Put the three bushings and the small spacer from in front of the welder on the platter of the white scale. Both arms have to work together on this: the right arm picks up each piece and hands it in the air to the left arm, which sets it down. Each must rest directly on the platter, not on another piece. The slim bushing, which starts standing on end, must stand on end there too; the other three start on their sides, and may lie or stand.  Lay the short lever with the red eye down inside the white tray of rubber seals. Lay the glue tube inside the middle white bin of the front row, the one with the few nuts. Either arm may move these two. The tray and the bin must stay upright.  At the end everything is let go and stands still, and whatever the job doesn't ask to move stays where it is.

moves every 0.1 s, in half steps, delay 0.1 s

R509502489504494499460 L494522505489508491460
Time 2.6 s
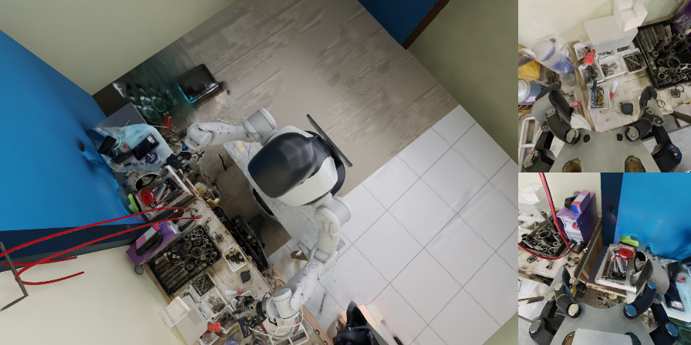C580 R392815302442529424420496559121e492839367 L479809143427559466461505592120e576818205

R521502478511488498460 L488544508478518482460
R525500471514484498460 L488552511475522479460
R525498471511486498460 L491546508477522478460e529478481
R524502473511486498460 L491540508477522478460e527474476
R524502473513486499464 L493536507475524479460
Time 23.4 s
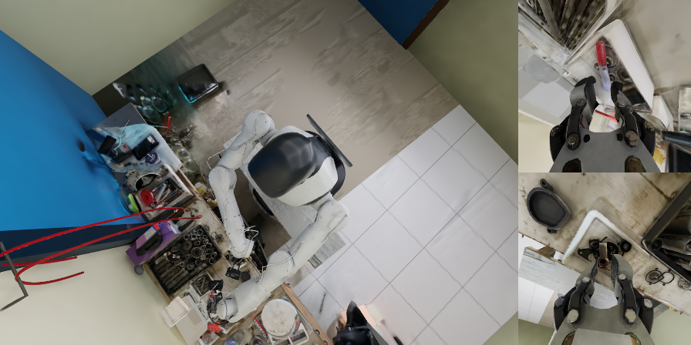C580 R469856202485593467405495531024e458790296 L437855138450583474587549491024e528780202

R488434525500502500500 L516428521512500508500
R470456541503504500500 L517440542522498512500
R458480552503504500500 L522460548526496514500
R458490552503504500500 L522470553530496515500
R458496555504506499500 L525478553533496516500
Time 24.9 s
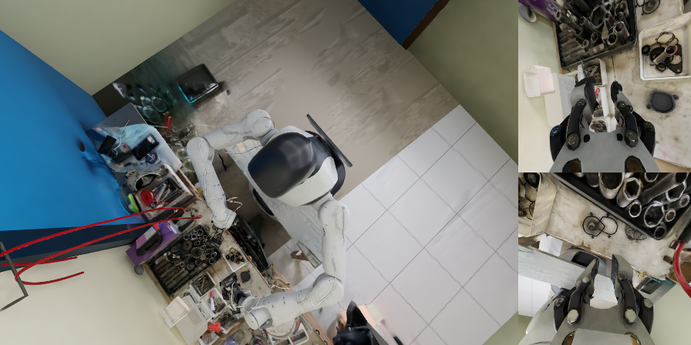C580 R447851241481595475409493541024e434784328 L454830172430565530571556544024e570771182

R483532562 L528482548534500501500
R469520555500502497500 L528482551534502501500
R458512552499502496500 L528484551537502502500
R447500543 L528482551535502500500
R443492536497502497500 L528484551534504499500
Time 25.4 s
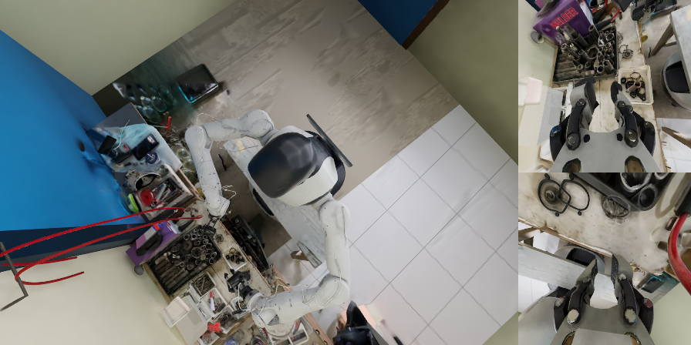C580 R439857255483596476410495543024e431786343 L460824185429550550570541559024e576771182

R438482527494502497500 L527480554535504500500
R435478521496502496500 L528482551536504497500e510492499
R458484511 L519492529521504497500e501486499
R466486510 L516494523516504496500
R467486511499500499500 L516488529520504498500
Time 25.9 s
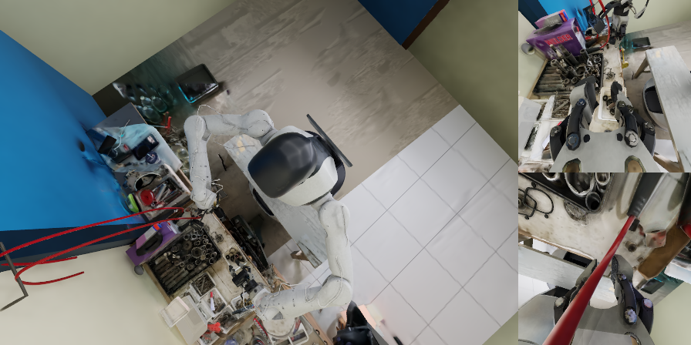C580 R426854261486595474410498543024e430785353 L466820196432536564573523565024e579770182

R458484511 L516492529520504498500
R473488506 L512498519514502498500
R480492505499502499500 L511498517511502498500e496488498
R481496503 L511496517511504498500e493484498
R479498503 L509498516509504498500
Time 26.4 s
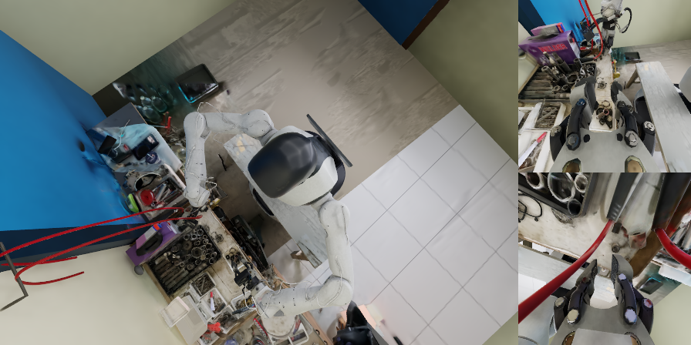C580 R419852263486595473410499544024e430783355 L469818202434527570575513565024e579770182

R483498502 L507496513509502498500
R484496501497500500500 L507496513509502498500
R486496499 L508498512509502498500
R487498501 L509498513509502498500e494486500
R490498501499500499500 L508500512507502499500e492482500
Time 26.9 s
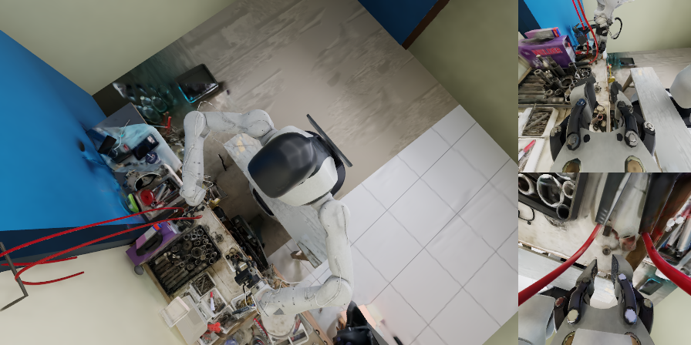C580 R415852264486595472410500544024e430783357 L470816206436522574577507564024e579769182

R494498500 L503502506
hold
hold
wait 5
R500510497
R497520494
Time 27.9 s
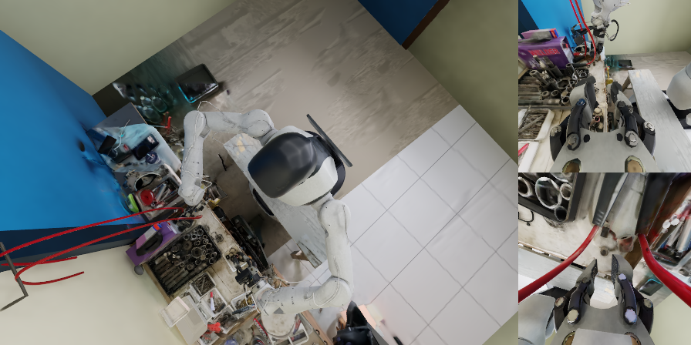C580 R414852264487595472410501544024e430783357 L471817207437521575577506563024e578767182

R499522496
R500520497
R500516497
R500516497
R499516496
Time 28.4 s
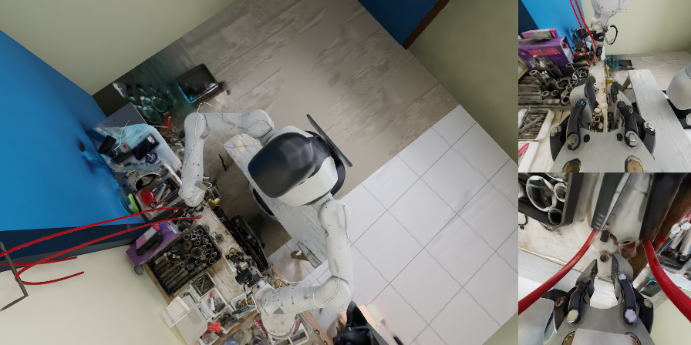C580 R414856263487595472410501544024e431785355 L471817207437521575577506563024e578767182

R500516497
R501510499
R500506500
hold
hold
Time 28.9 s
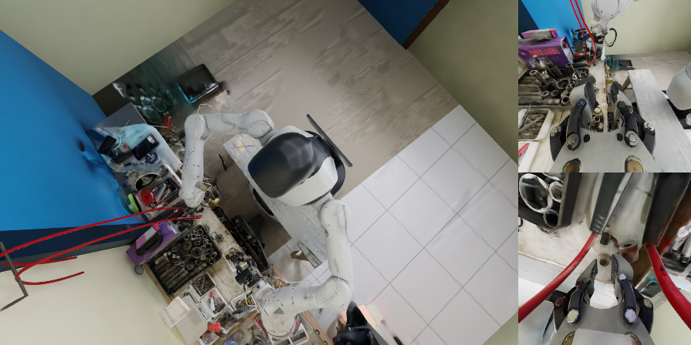C580 R413858262487595472410501544024e431786355 L471817207437521575577506563024e578767182

hold
R501502501501500499477
R501502501501500499477
R501500501500500500486
R501500501500500500486
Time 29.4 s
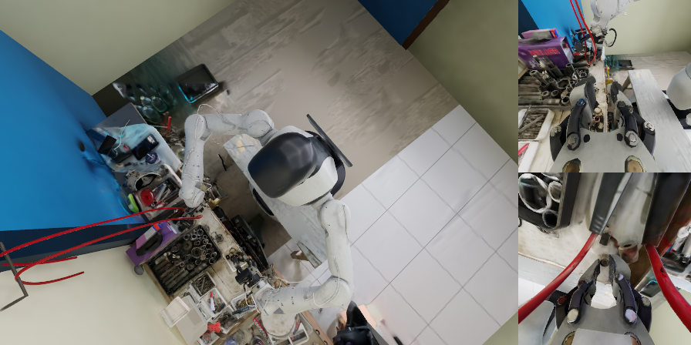C580 R413859262487595472410501544015e431786354 L471817207437521575577506563024e578767182

R500500500500502500486
hold
hold
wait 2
R504476507
R507452513
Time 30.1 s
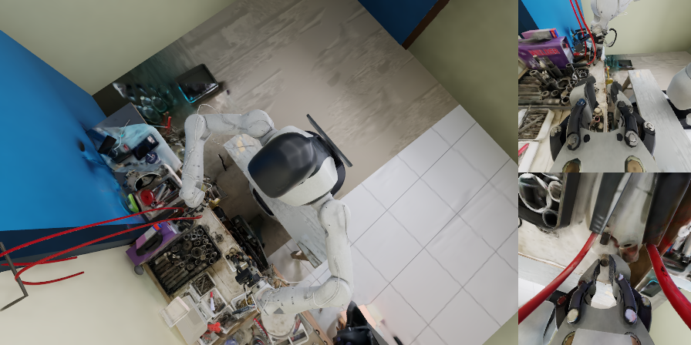C580 R414858262487595472410501545015e431785355 L471817207437521575577506563024e578767182

R498454507502488511490
R493470501506478521490
R493492498509472524490
R492502494509472524490
R493508495510472526490
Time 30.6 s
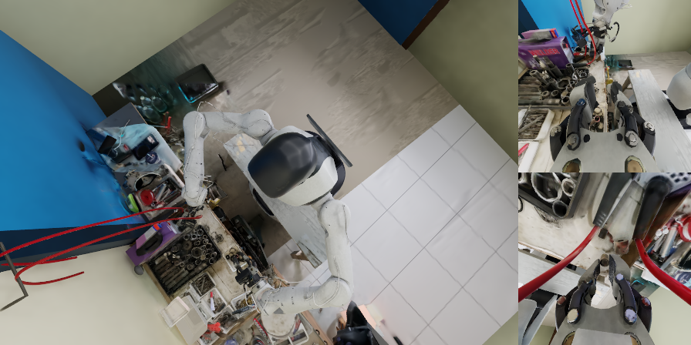C580 R412852264478594474406486531015e430781355 L471817207437521575577506563024e578767182

R497506494512472525490
R502504496512470522490
R501502499512470522490
R504502502515472522490
R507500502516470521490
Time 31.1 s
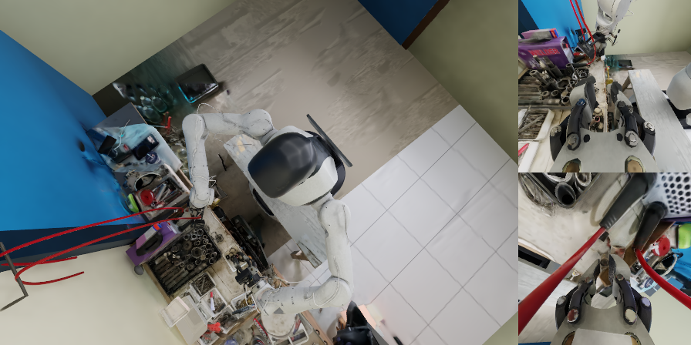C580 R411853263464590477407464504015e430779352 L471817207437521575577506563024e578767182

R508498500516470521490
R507498502516472521490
R510498502516470521490
R510498502518472519490
R511498503518472519490
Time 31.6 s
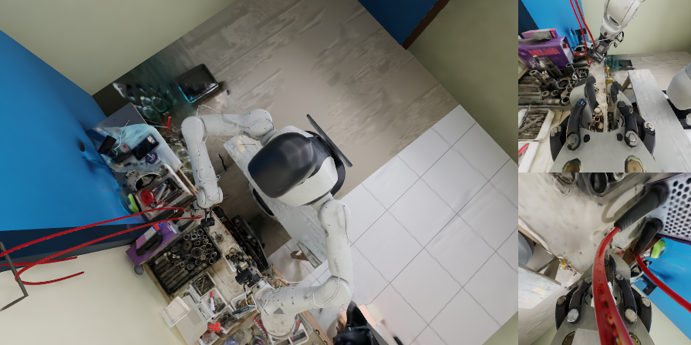C580 R413853264454586479418449474015e429776349 L471817207437521575577506563024e578767182

R510498502519472521490
R510498505520472519490e500470473
R511496503520472519490e501466472
R510494502520472519490
R511496503522472518490
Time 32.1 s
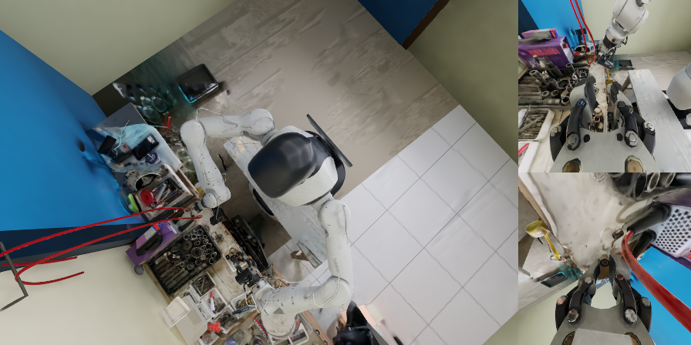C580 R415853264444581482437444447015e429771343 L471817207437521575577506563024e578767182

R511496503522474518490
R511496503523474519490
R511496503525474518490e509464457
R511496503523476517490e512458454
R508494503525474518490
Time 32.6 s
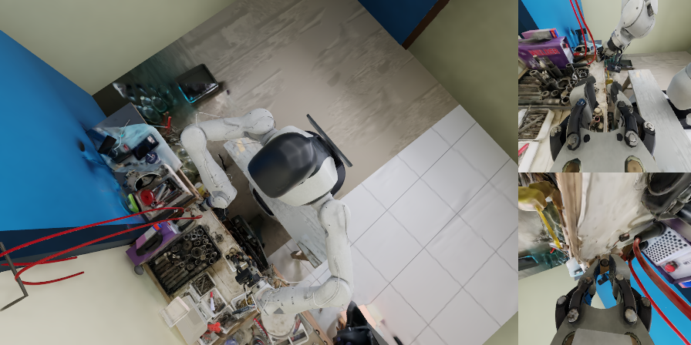C580 R418853265436575484460450424015e431766335 L471817207437521575577506563024e578767182

R508496503525474518490
R510496502525476518490
R511496503526476517490e524462446
R510496502528476515490e529454440
R504492502528476518490
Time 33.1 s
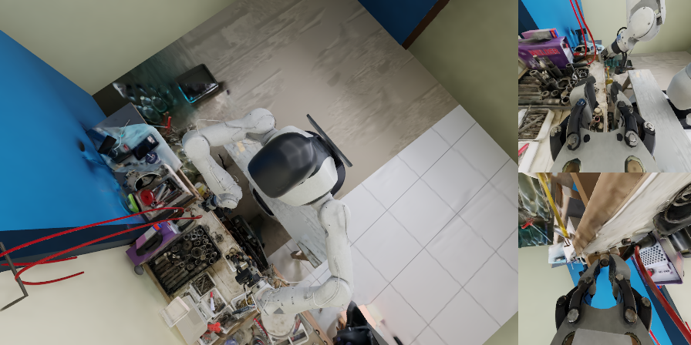C580 R421852266429569486485465407015e434759325 L471817207437521575577506563024e578767182

R503494500528478513490
R501496499527478508490e528462463
R496506496513488502490e524468470
R490510495503496497490
R492514497
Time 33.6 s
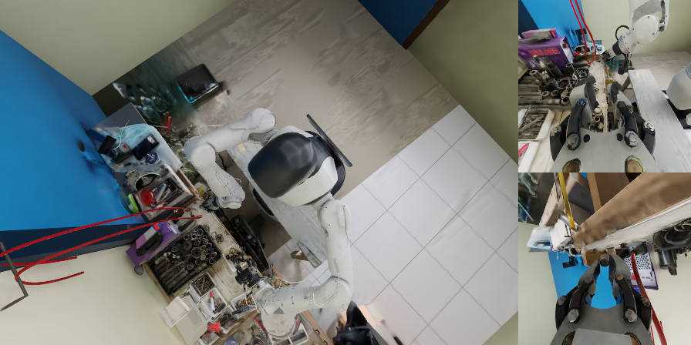C580 R422853266427567487502483402015e440752316 L471817207437521575577506563024e578767182

R493512495
R496514498500500497490e509492486
R497514497499500496490e512488486
R494508497
R496508498499500499490
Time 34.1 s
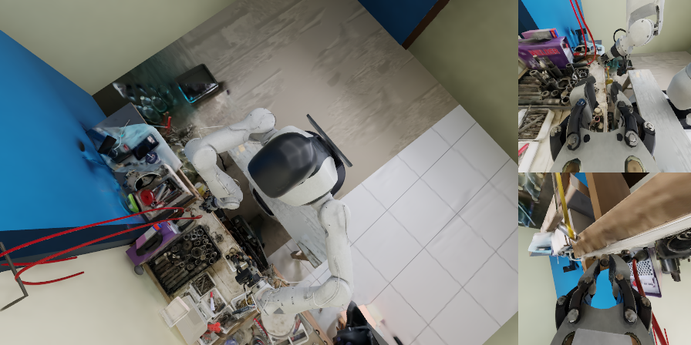C580 R421857265429569487501482402015e441752314 L471817207437521575577506563024e578767182

R499504499
hold
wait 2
R500500500500500500514
R500500500500500500510
R500500500500500500507
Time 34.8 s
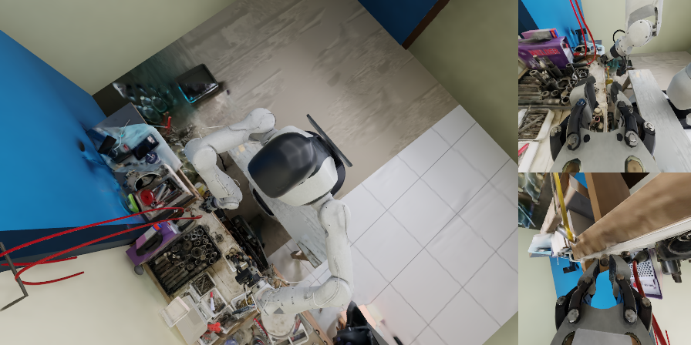C580 R420857265429569487501481402020e441752314 L471817207437521575577506563024e578767182

hold
hold
hold
R497500500501496486500
R497500500501494472500
R492494500500494467500
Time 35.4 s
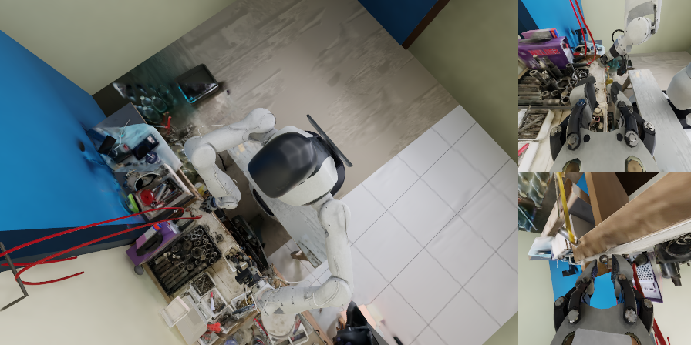C580 R421858265435575486501482402024e440751317 L471817207437521575577506563024e578767182

R493494498499494466500
R492494500499494469500
R490496498499494469500
R490498501500494467500
R487498501499496469500
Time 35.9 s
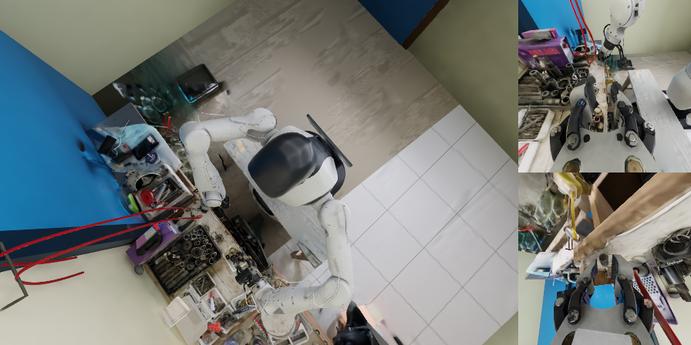C580 R420859264463591482503482402024e436746330 L471817207437521575577506563024e578767182

R490498501499496469500e486512540
R490500501501494469500e487516531
R493502498500494467500
R493504498500494467500
R492504500500494467500
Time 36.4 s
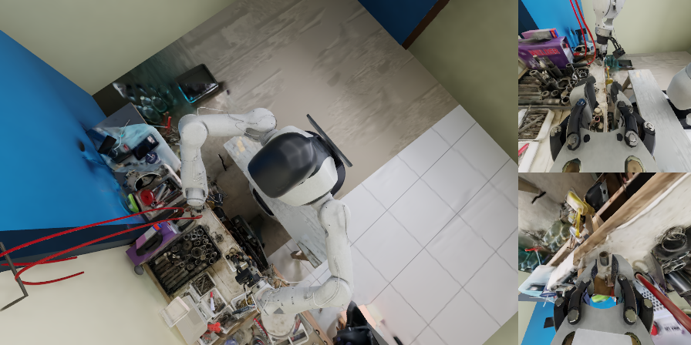C580 R419859264493598481504481402024e434748338 L471817207437521575577506563024e578767182

R490506501500494467500
R491506502501498483500
R492504500
hold
hold
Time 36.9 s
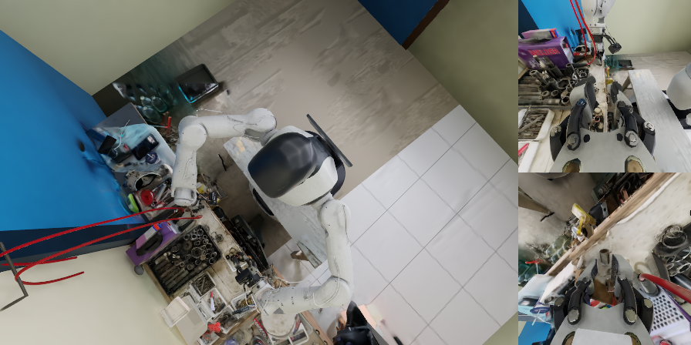C580 R417860264511598481504480402024e433751337 L471817207437521575577506563024e578767182

hold
hold
R503500500500500500477
R503500500500500500477
R500500500500500500487
R500500500500500500487
R500500500500500500487
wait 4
R500474500
R500450500
